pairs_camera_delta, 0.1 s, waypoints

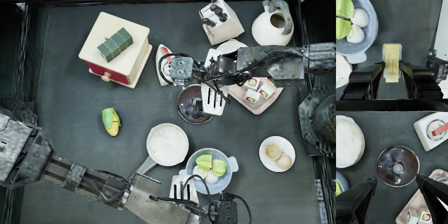R 79 -45 732, -31 20 93, 13 -96 25, 61. L 35 234 711, 12 24 96, 3 97 -24, 25. Camera 819, 1 -25 -97

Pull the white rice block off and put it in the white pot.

R: position x=-5 y=+20 z=-41 rotation rx=+3.3 ry=-32.1 rz=+3.9 grip=+1 | L: position x=-20 y=-78 z=-63 rotation rx=-7.9 ry=+23.8 rz=-3.8 grip=-25
